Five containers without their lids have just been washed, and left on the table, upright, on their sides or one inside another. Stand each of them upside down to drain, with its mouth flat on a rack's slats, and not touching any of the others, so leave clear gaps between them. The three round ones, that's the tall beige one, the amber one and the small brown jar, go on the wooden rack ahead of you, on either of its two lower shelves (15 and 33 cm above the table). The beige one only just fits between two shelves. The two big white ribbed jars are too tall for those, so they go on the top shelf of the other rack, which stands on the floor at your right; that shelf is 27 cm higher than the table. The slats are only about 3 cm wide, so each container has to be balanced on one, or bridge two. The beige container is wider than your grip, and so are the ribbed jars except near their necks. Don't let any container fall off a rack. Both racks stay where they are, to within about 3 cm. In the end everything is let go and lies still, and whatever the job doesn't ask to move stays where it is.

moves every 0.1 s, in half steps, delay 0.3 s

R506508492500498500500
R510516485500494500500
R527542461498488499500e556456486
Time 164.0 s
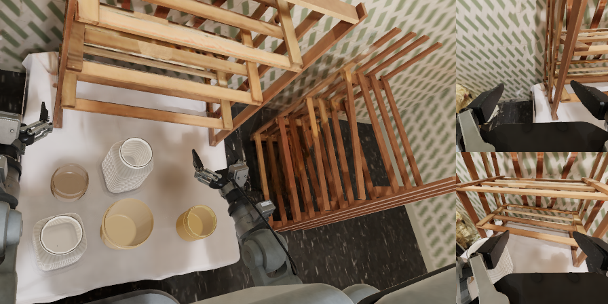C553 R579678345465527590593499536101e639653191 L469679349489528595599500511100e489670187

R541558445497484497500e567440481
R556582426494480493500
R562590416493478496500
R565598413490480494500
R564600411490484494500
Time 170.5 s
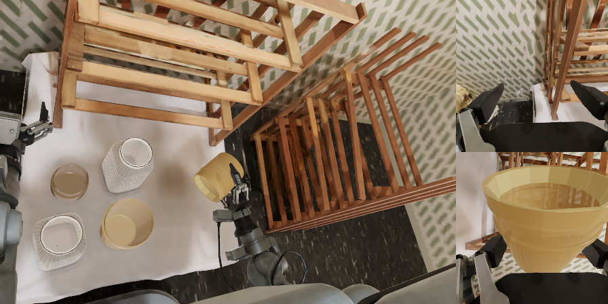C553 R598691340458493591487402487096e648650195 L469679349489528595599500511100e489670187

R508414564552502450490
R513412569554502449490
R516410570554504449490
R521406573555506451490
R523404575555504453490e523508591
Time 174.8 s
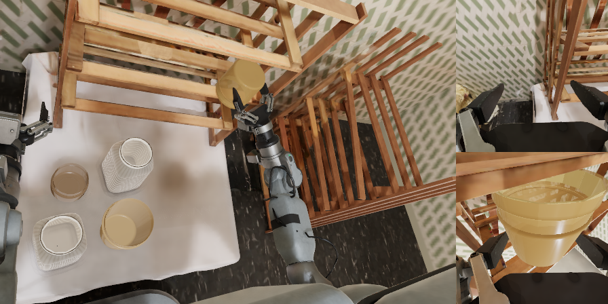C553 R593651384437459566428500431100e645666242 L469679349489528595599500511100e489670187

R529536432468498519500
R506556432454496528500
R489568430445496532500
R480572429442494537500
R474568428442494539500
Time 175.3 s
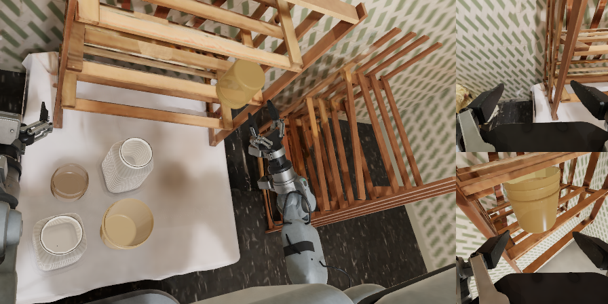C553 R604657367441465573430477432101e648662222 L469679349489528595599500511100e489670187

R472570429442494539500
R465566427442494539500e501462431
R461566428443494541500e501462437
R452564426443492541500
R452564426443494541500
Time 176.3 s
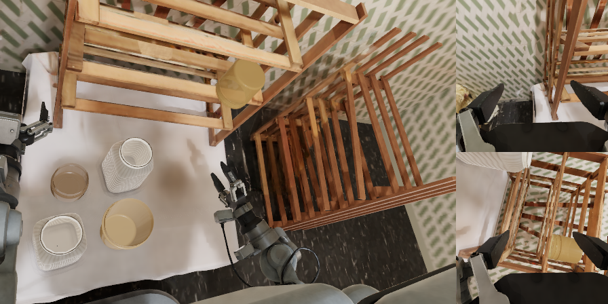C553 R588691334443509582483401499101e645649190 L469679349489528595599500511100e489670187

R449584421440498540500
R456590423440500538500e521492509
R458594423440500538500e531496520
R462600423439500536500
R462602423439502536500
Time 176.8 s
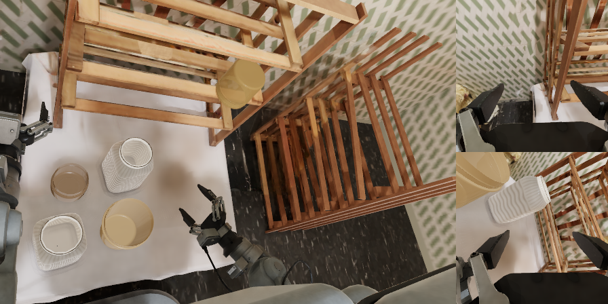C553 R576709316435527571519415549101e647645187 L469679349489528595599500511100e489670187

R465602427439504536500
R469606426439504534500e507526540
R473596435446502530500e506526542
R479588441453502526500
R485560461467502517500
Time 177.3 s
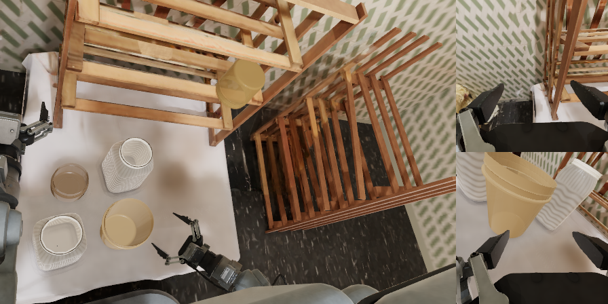C553 R566733297426538555543464583101e650647193 L469679349489528595599500511100e489670187

R491540474480500510500
R495518489491500505500
R497508497
hold
hold
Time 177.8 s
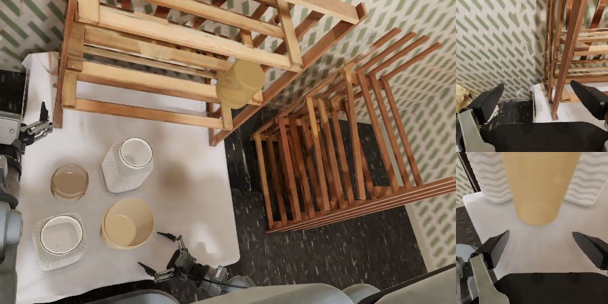C553 R562748287420540544548499588101e649653200 L469679349489528595599500511100e489670187

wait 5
R479506512
R456512523
R445510532
R449512533
R456508529
R461504523
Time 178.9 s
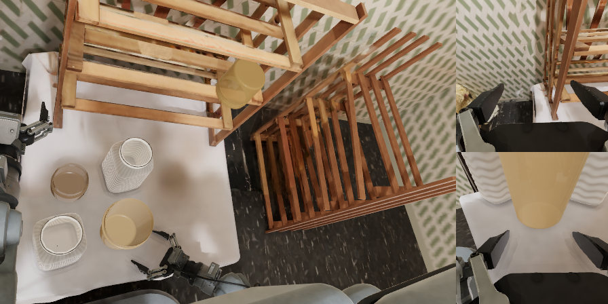C553 R556750289419540544548500588101e646656201 L469679349489528595599500511100e489670187

R466502520
R468500519
R482500511501500498460
R495500504501500498460e508500508
R502500499502500499460e510498507
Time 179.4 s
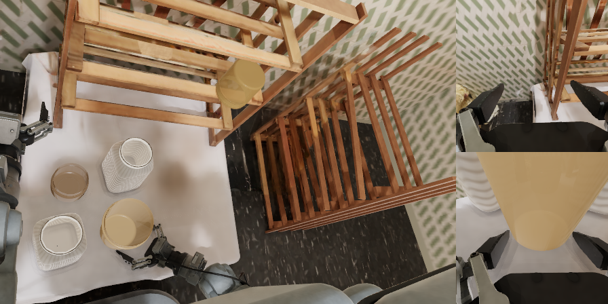C553 R545752296419540544548500588101e640661205 L469679349489528595599500511100e489670187

R502500499500500500460
R502502499500500500460
R502476499
R502450499
R499430502
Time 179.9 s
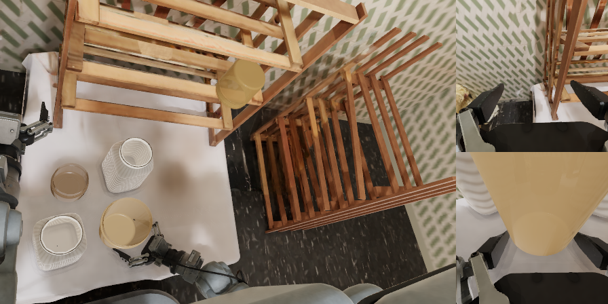C553 R544751296420540544548499588100e640661206 L469679349489528595599500511100e489670187

R497428503
R499454502
R499478502
R500496500
hold
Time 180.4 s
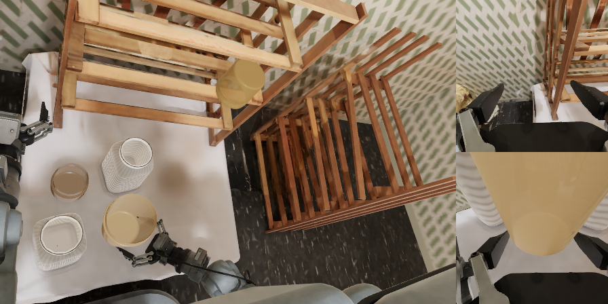C553 R545741296420541544548499588100e644658203 L469679349489528595599500511100e489670187

hold
hold
hold
R501496502
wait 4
R501492504505498496490
R504482507512498490490
R509460518526496480490
R511444524536494473490
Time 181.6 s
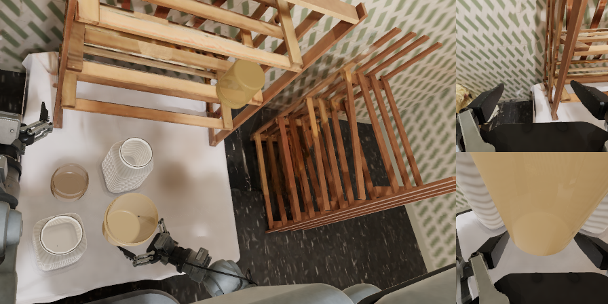C553 R545739296420540544547498588100e646656202 L469679349489528595599500511100e489670187

R514422534547492466490
R515412537553490460490
R513404540557490459490
R511406539555490458490
R508410535552490456490
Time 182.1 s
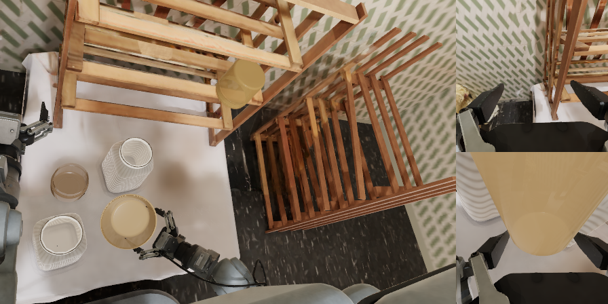C553 R549726303429545554535456583100e651651199 L469679349489528595599500511100e489670187

R506410536554492456490
R506412536554494456490
R505416534552494456490
R506416536552494456490
R504416538552494456490
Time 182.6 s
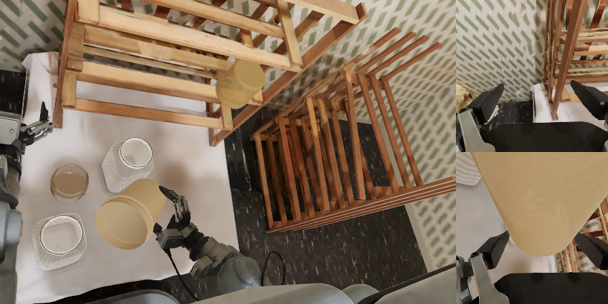C553 R553707312441542569503416554100e657646199 L469679349489528595599500511100e489670187

R505416540552494456490
R506418542553496458490
R510418545555498458490
R513418546555498458490
R515414548555498458490
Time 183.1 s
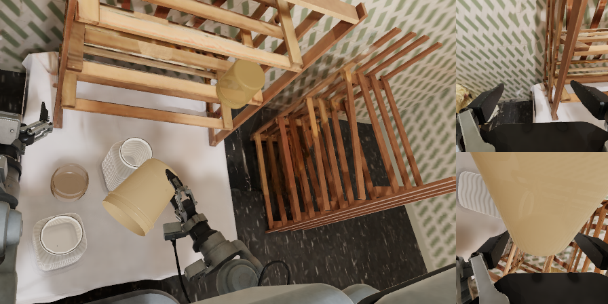C553 R556687322452528583463408509100e661645203 L469679349489528595599500511100e489670187

R518414551557498459490
R522410556560500460490
R527414561560502460490e499514527
R534408563560502462490e498514530
R540406568563502464490
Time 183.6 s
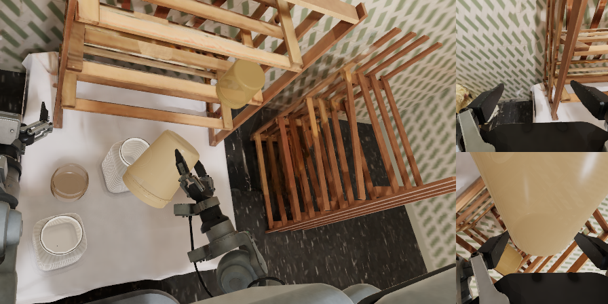C553 R560665334456501590431436466100e663647211 L469679349489528595599500511100e489670187

R536410571558502469490
R532418570553502473490
R513440567540502480490e479534550
R498460567528502488490e465542547
R482482563511502495490
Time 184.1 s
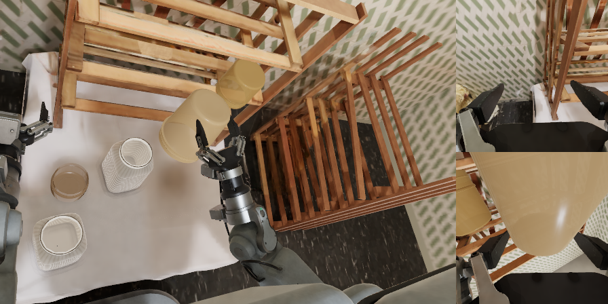C553 R567642350452469582418484445100e663651221 L469679349489528595599500511100e489670187

R472492562
R463496554
R463498554
R468498548
R471498545
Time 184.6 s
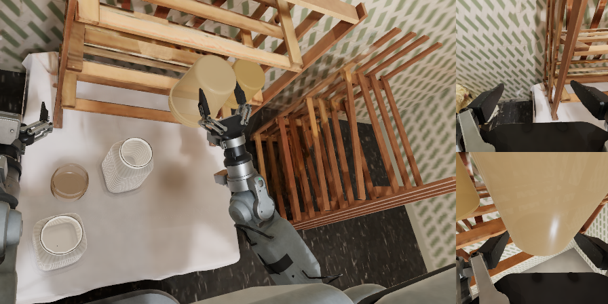C553 R563635366450461577416499445100e656659235 L469679349489528595599500511100e489670187

R475500538
R476500534
R484506523e495500535
R489508513e505494526
R495508505
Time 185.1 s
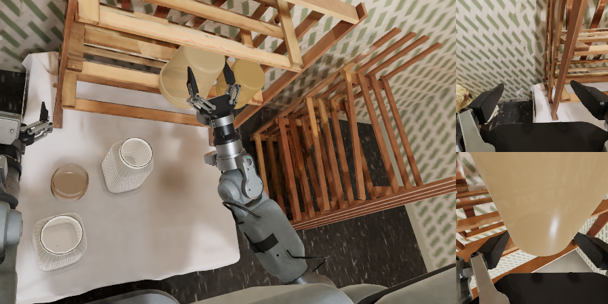C553 R557635376450461577416499445100e649664244 L469679349489528595599500511100e489670187

R499506502
R500504500
R500504500
R501504502
R501504502
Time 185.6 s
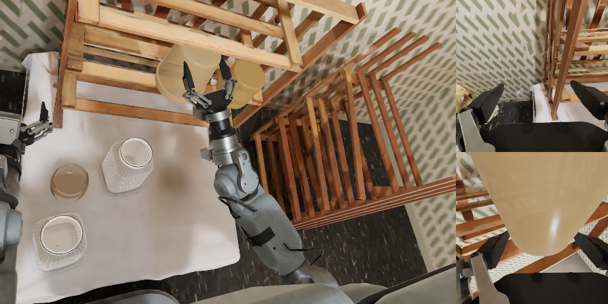C553 R555636378450460577417500445100e649664248 L469679349489528595599500511100e489670187

R501504502
R500504500
R500504500
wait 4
R500504500500500500514
hold
hold
R500496500
R498488499
R498490499
R508490483
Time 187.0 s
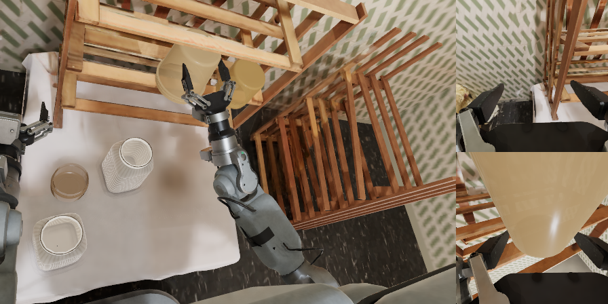C553 R555638379449461577416500445101e649664248 L469679349489528595599500511100e489670187

R519492470
R533496449
R542494436
R537504423498494499500
R529512417495488497500
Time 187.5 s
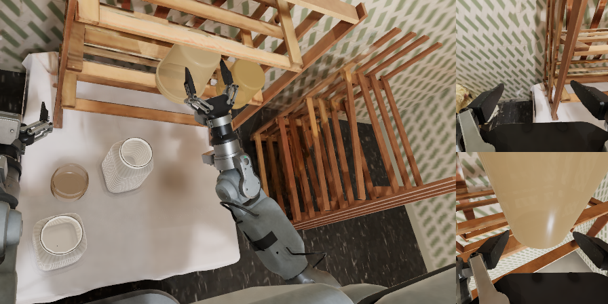C553 R558637374449460577417500445101e652662244 L469679349489528595599500511100e489670187

R498538411488472493500
R472560408483458490500
R458576408480450489500e548444495
R452586410480448487500e530462502
R456592417482452488500
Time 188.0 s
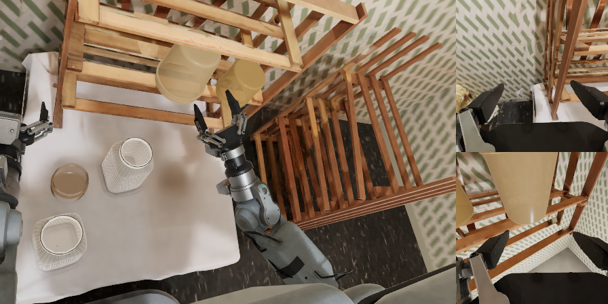C553 R562642355438467571425498433101e667650234 L469679349489528595599500511100e489670187

R454592417487454489500
R450596418491456490500
R451596422495458491500e469538517
R452598424498458494500e454554515
R452596426501460496500
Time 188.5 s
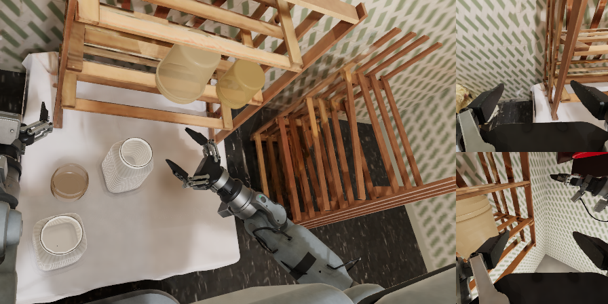C553 R547665329408483535466492406101e672644238 L469679349489528595599500511100e489670187

R448596427504460493500
R445594424506458492500
R442590425507456494500
R442590425509456493500e419554545
R447578436509460493500e424546540
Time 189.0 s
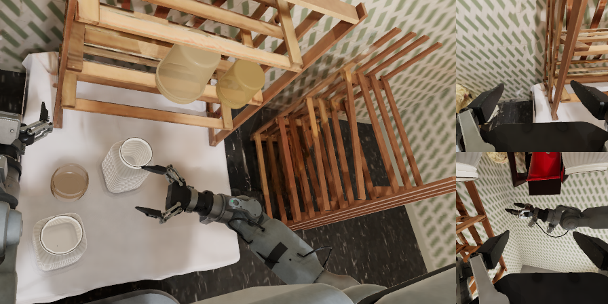C553 R535686309401487501500494400101e662654244 L469679349489528595599500511100e489670187

R454568446507466494500
R470548467505478495500
R481532478503486497500
R493516490501494498500
R498506499e501496510
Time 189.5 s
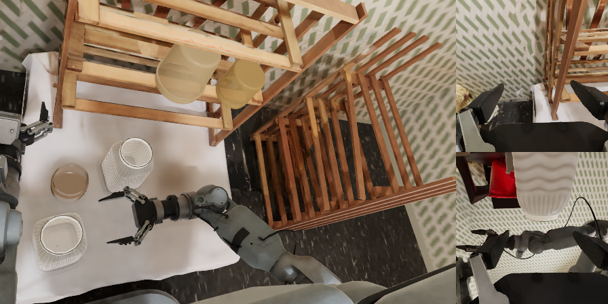C553 R522704291406493466534500406101e646664255 L469679349489528595599500511100e489670187

Re505496509
hold
hold
hold
R479498493
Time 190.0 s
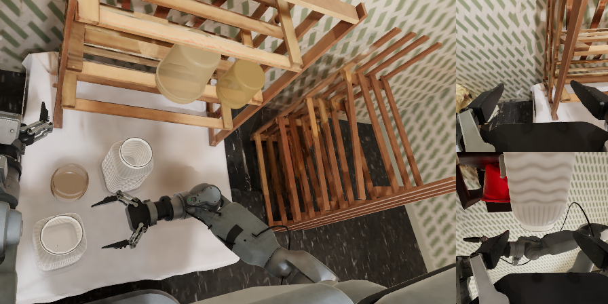C553 R520708289408495462538499408101e643665258 L469679349489528595599500511100e489670187

R456498485
R448496477
R455496479
R463498486e491502511
R467498484e493500512
R470498483
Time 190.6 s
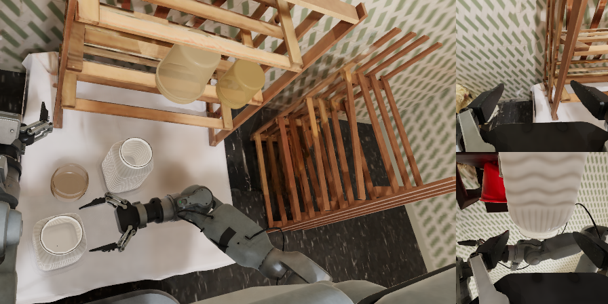C553 R512708287408495462538500407101e640667258 L469679349489528595599500511100e489670187

R470498483
R469498486
R470500488
R481500493502500499460e497498511
R495502497502500499460e504496513
